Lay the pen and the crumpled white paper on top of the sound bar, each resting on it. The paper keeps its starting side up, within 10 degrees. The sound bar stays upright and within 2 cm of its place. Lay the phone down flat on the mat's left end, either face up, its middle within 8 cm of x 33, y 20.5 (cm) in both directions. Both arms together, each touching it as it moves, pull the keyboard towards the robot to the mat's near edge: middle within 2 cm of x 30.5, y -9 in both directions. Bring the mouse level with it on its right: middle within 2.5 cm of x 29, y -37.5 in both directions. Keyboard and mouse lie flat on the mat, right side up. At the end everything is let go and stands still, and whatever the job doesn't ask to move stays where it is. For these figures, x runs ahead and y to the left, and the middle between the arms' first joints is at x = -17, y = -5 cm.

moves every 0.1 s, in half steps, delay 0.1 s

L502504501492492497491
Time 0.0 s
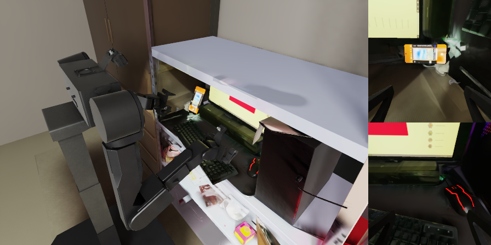C534 R547654434575535556560502420099e460665355 L481652527575535556474594477099e369640513

L506508502482484494491
L513518499467472488475
L514526505456462485480
L512532507452458485471
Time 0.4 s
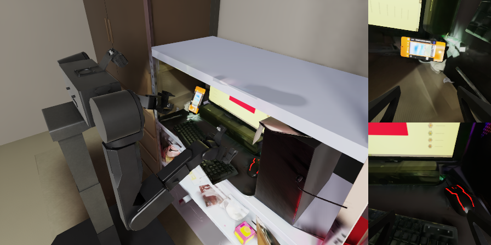C534 R547654434575535556560502420099e460665355 L482653528568540562483590460074e373645508

L510536510452456487482
L511540513451456486477
L514538518452456485488
L513540529452456485487
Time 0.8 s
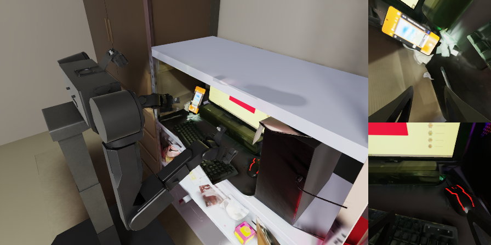C534 R547654434575535556560502420099e460665355 L484659529552556564509572431040e383656495

L517538537452456485494
L516540546455456484500
L515546548455458484500
L511552543458462489500
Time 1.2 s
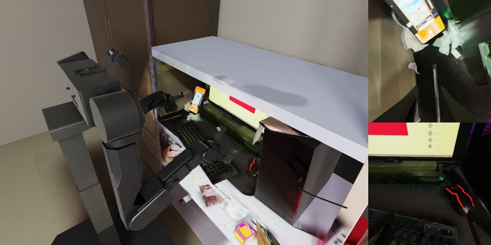C534 R547654434575535556560502420099e460665355 L485667536540571558540543419030e395660486

L512550538465468490500
L515544521479484492500
L511540508491494499500
L508522499
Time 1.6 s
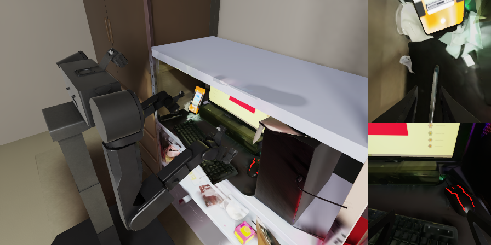C534 R547654434575535556560502420099e460665355 L486676543534579550556526421030e402661483

L510508497
L510500497
L508498499
L508498499
L508498499
L507498500
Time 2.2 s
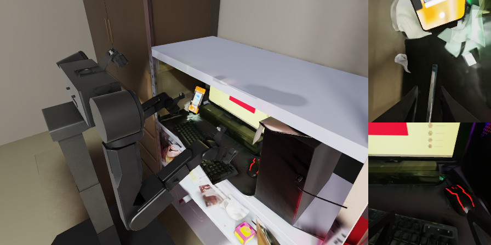C534 R547654434575535556560502420099e460665355 L486678542534580549556525421030e402661483

L503496502
L502498501
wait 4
L496514499
L488528499
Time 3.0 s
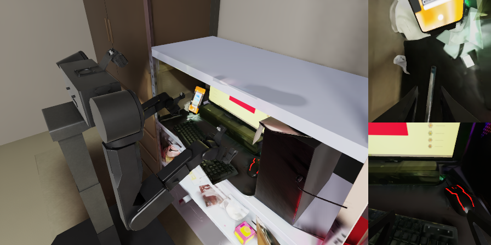C534 R547654434575535556560502420099e460665355 L487678543535580550556524421030e403661483

L482540494
L479546492
L479548492
L483542493
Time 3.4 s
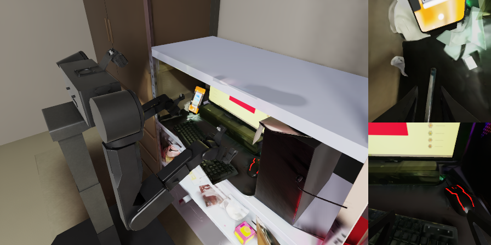C534 R547654434575535556560502420099e460665355 L487681543536578550557524421030e402661482

L486528495
L486520492
L488520496498500503483
L490524497498500503483
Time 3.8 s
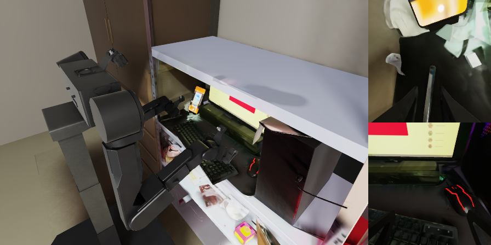C534 R547654434575535556560502420099e460665355 L487683543536579550557524421026e402661482

L490524497498500503478
L490518497498500503488
L488514496499500502493
L488514496499500502493
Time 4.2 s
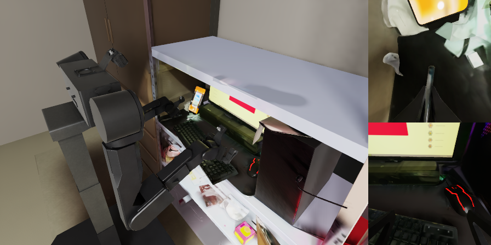C534 R547654434575535556560502420099e460665355 L487685543536579550557524421007e402661482

L488514496498500503493
L491496491
L495476486
L502464487
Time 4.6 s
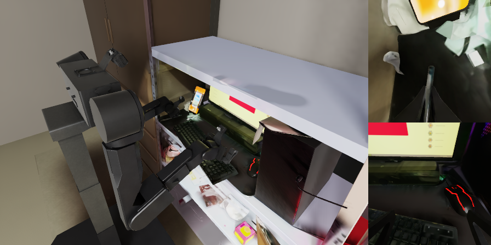C534 R547654434575535556560502420099e460665355 L486685543534580549557524421007e402661482

L512458487
L513468489
L510478493
L508484496
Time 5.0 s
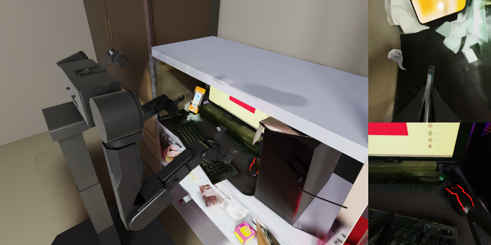C534 R547654434575535556560502420099e460665355 L486682541533581549557524421007e402662482

L507486498
L507486498
L508486496
L507488498
L504492498
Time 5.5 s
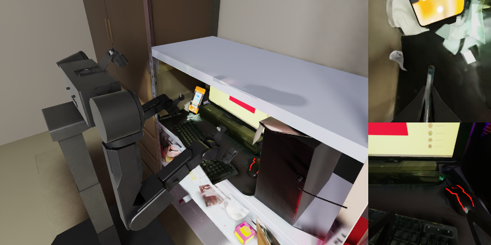C534 R547654434575535556560502420099e460665355 L486680541534580549557524421007e402662482

L503496500
L503496500
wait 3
L517486487503510500493
L530474475503520500493
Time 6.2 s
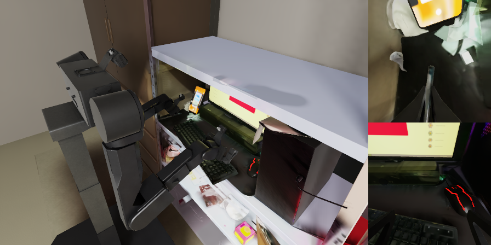C534 R547654434575535556560502420099e460665355 L487680541535580549556524421007e402661482

L556450457506534499493
L572432446510546497493
L584424442511552495493
L580428447511552498493
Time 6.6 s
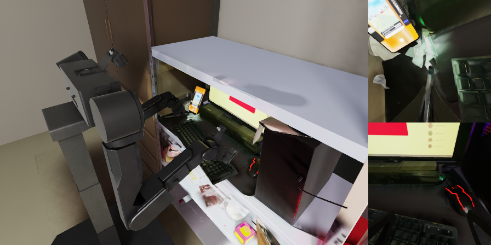C534 R547654434575535556560502420099e460665355 L500671528548579539531526409007e407660485

L586442456511552498493
L595454458511554498493
L604482467509552504493
L606502473508550506493
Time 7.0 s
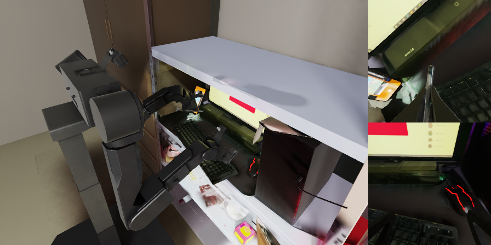C534 R547654434575535556560502420099e460665355 L520657515564574521493533406007e418652495

L609518480507548508493
L611526480506546509493
L606530483506542512493
L605528478506542509493
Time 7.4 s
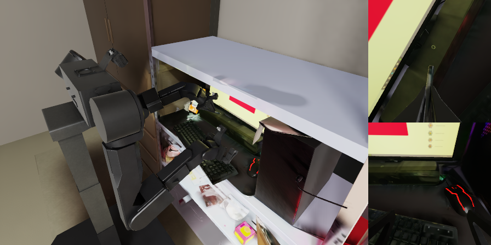C534 R547654434575535556560502420099e460665355 L543656508569572501460540418007e435637505

L583530484503534510493
L560538496503524512493
L529548511502510511493
L507556515501500513493
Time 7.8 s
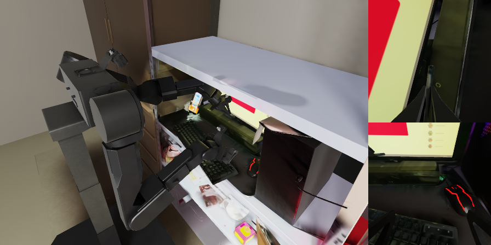C534 R547654434575535556560502420099e460665355 L561656502568572486440543432007e453617507

L495552516500498507493
L493544512500496507493
L496524512
L497512508
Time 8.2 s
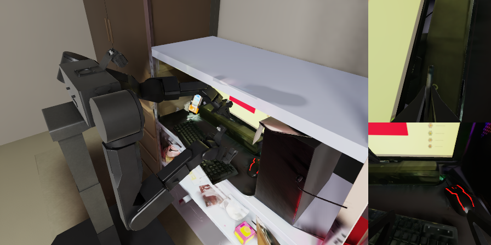C534 R547654434575535556560502420099e460665355 L562664503565575486438541433007e456614506

L499504509500498500514
L497504510500498500514
L496506509499498502512
L496506509
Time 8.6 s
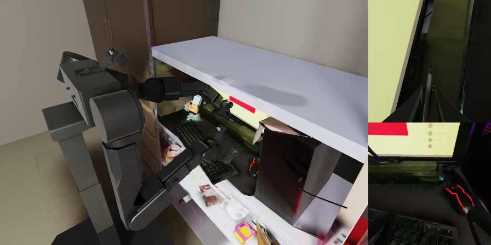C534 R547654434575535556560502420099e460665355 L562664503565575486439541433019e457614506

L497504510
L497504508
L498502506
L499502504
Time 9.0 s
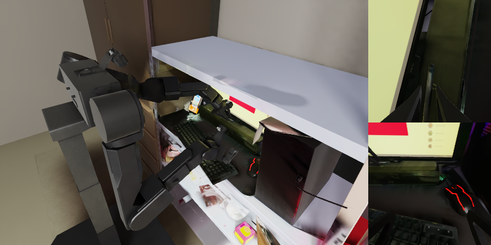C534 R547654434575535556560502420099e460665355 L562665503565575486439540432020e457613506

hold
hold
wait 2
R491510491499502512500 L490482503
R486520482497504520500 L482462504500498500500
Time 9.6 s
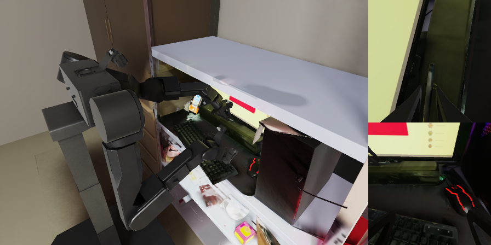C534 R547654434574537556560502420099e460665355 L561665504564576487438540432020e456615506

R474530468497506535500 L461460499485478497508
R462540457496510549500 L440478494474462496508
R457540454497512552500 L423506481466456495514
R457540457498512553500 L420506481466450495510
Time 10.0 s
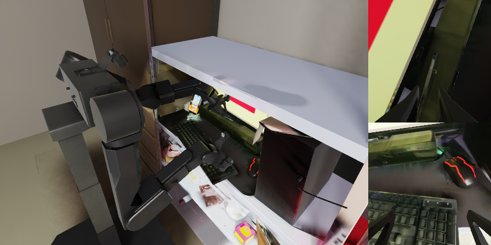C534 R542663427562561550553515417099e458665355 L553660505563577492453530417029e447627505

R467540461498510543500 L423490483467450491516
R474540468499508536500 L421486480467452491511
R481538481499504522500 L414494475466452492519
R492536494501502506500 L406500479466450492514e423572426
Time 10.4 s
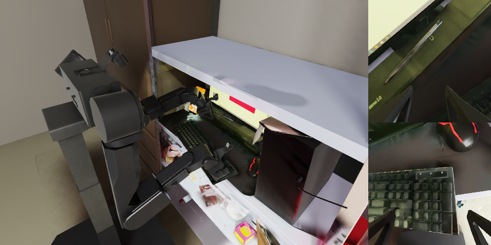C534 R536670420545577546542527414099e456665356 L536662506564577501490510401049e431648492

R491532499e496498485 L394510489468450494523e414562435
R490524497500502507500e501498486 L384516497472454497516
R494510501 L378522505471454499524
R500506497 L380522504472454497517
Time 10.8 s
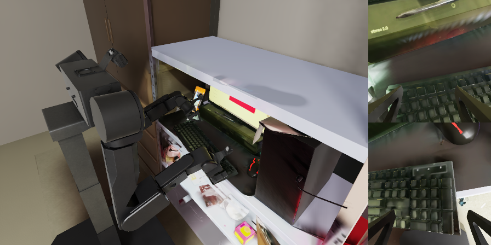C534 R535674420544577546540529413099e455665354 L515667506562578507526488404077e417659479

R500506497 L404520497476462495519e421526452
R500506497 L416524496481468496511e425518470
R500506497 L450526498493486500506
R498506499e511496485 L474528498
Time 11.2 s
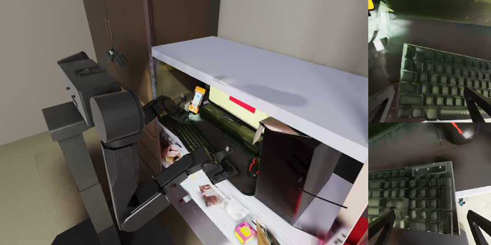C534 R535674420544577546540529413099e455665354 L498672507560579510550473418098e404664470

R498504499e511496485 L490516497
R498502496 L488514496e480500507
L486514495e480500507
L485514497
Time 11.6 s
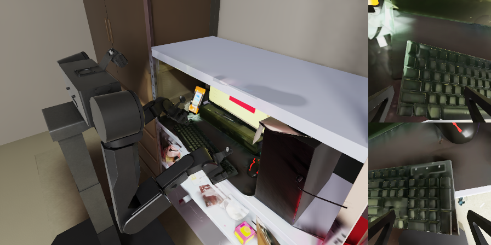C534 R535674420544578546541528413099e456664352 L497673508561578512551472418099e402665470

L490512493
L491512491
L493510492
L495504496
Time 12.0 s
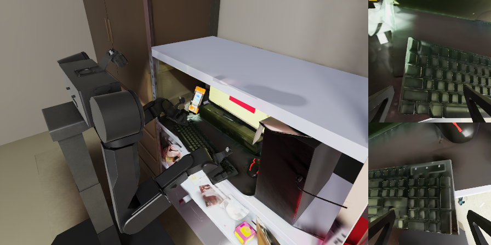C534 R535674419544578545540528413099e456664352 L496674507560579511551473418099e401665470

hold
hold
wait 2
R499516502 L497518498500508500500
R500536500 L494536498500518500500
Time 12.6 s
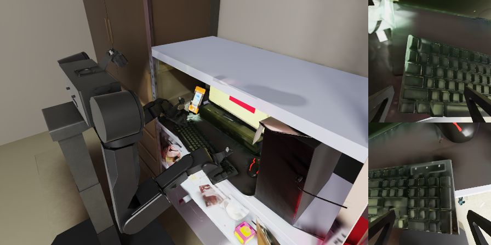C534 R535674420544577546540529413099e456664352 L496675507561579510549472418099e399665471

R497548498 L486546502500516503500
R495546496496500505500 L485546504499512504500
R492524511 L499526487498506503500
R488510523 L507514480
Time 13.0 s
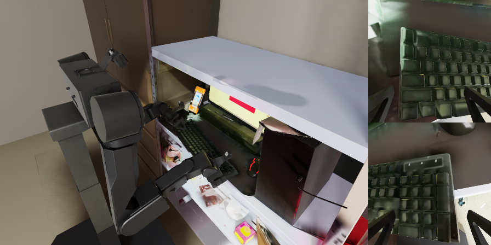C534 R535681419544577545540528413099e454664351 L495681506562578504540472413099e395664474

R488504531 L513504472e505500496
R488500533 L516500467e508502493
R496500522 L512498477
R497498520 L511498478
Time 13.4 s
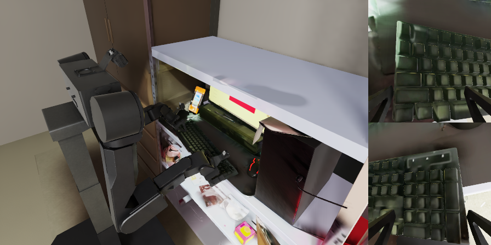C534 R533682422545578544540527412099e453665353 L495682505561579505542473413100e395664474

R497498518 L510498480
R496498519 L510498480
R507496528502494501500 L510498480498500499500
R517494535502490501500 L507496483498496499500
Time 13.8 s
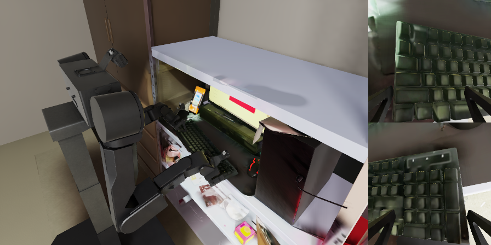C534 R533682422544578544540527412099e454665353 L495682505560579505542474413100e395664474

R526492539503488500500 L506496485498494499500
R525490540504486501500 L505496486497494498500
R523490539503486500500 L505494486497494498500
R524490542504486498500 L505494486498494496500e502502494
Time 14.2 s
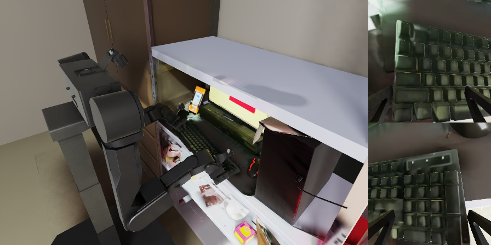C534 R538682425541579545543527414100e460665355 L495683505559580509547474416101e395665472

R523490544504486498500 L507492488498494496500e501500496
R521492543503486500500 L505494486498496499500
R520492544503486500500 L504494488498496499500
R520492547504484498500 L505494489500494497500
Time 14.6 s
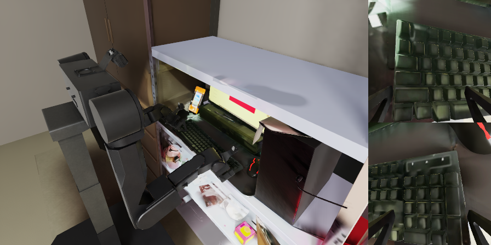C534 R543682429539579548548527417100e467664356 L494683505559580512552474419101e395665471

R518494543503486500500 L507492488500494497500
R515494541503488500500 L507492488498494496500e504500495
R505494534503490500500 L508492489e502500501
R497494525503492500500e516496502 L508492486
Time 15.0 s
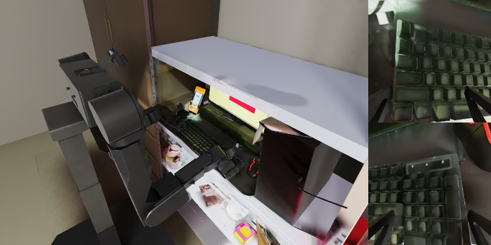C534 R548682433536579550552527419100e473663358 L494683506558579516557474422101e395665470

R491494523503494500500 L508492486
R491494523503494500500 L508492489
R491494523503494500500 L508494489
R491494523503494500500 L508494489
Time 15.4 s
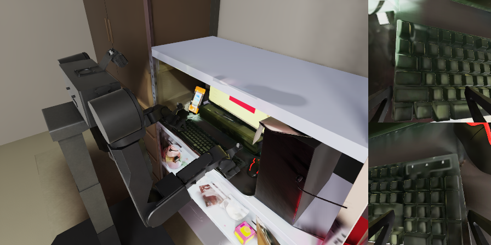C534 R548682433536579550553527419100e474663357 L494683506559579516557474423101e395665470

R491494523503494500500 L508494489
R491494523503494500500 L509492487
R491494523503494500500 L507494488
R491494523503494500500 L509494487
R491494523503494500500 L508492489
R491494523503494500500 L508494489
R491494523503494500500 L508492489
R496494512503494500500 L502494497
R502494504503494500500 L497492508
R507486498503494500500 L499472514
R513478492 L502450521
R530456492499500494500 L504444555511478498490
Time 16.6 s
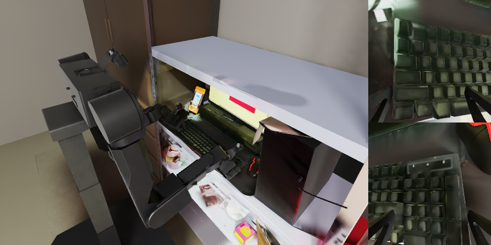C534 R548682433534579552555528421100e476662357 L492682505558581513556472422101e395665471

R546438499495502489500 L507440592524456498490
R585434495488504476500 L507450602526446499486
R611442490482504470500 L504468600524444500491e559490514
R619462483478506472500 L499484603522442504485e562486523
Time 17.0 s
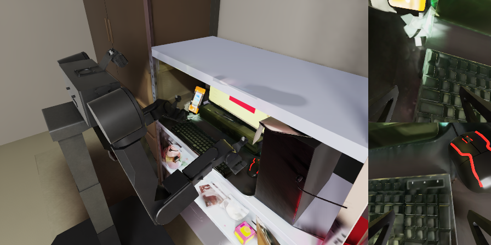C534 R557673433540579547556519420100e483660359 L492674518549578540577483438083e402664470

R615480478474508474500 L495490605523444509490
R592502485480506480500e566466501 L500490602520442507484
R579516490485504487500e552470503 L501492600521440505490
R550528489489502495500 L495496602520442507485e586462545
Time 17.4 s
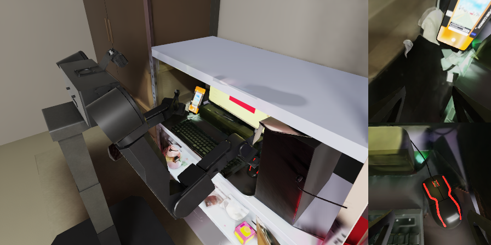C534 R576669432555575536556499417100e496654361 L490671537524569569596495472062e416661473

R531528491493504500500 L491502600519444509491e584452558
R516516492 L491510595517454510490
R512502494 L493524581509462509495
R511492495 L490534552501478506500
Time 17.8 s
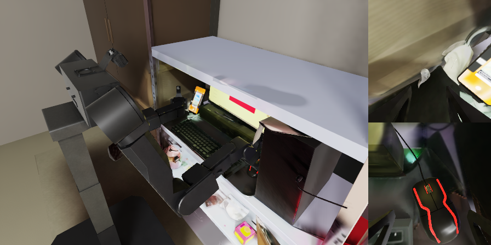C534 R580675432555577532555496416100e499653362 L489671554495557582600499507047e430654480

R511490495 L494534528496492505500
R511490495 L493516517e500492520
R511490495 L492506514e499492522
R509492494 L496484522
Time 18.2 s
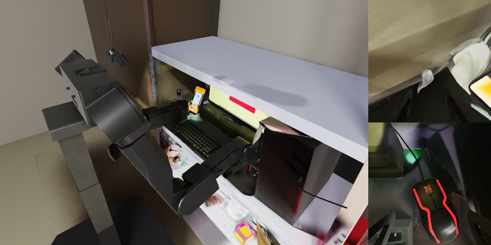C534 R580674432556576532555496416100e499653362 L489678556490559580599501512045e434652482

R506498495 L486482529503494500500
R505500494 L487484528503494500500
R505500494 L489482529506496499500
R504498495 L492486521
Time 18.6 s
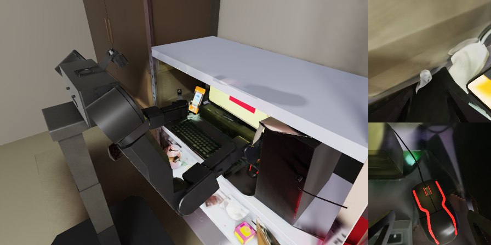C534 R581674432556576532555495416100e500653362 L489677557490558581599501512045e434651483

L491498509
L495500504
hold
hold
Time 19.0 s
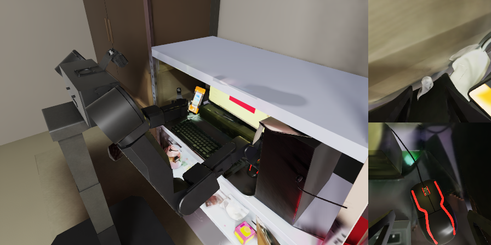C534 R581674432556576532554495416100e500652361 L488676559489557581599501513045e434651484

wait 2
R504512501505492504493 L499516509500498500500
R510522503508484506493 L498532516500496500500
R516534492507484508494 L497542515
R519538491507484508500 L500542507
R514534495505490506500 L502536501
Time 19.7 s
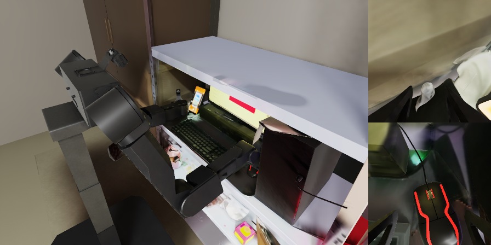C534 R583677433550575543565501424092e502651359 L487681563487556582599500515045e435650485

R512530497501498506500 L503530500e503492512
R505524504 L505518496e501492516
R502520507 L503500502
R498512506502500501487 L502500501500500503484
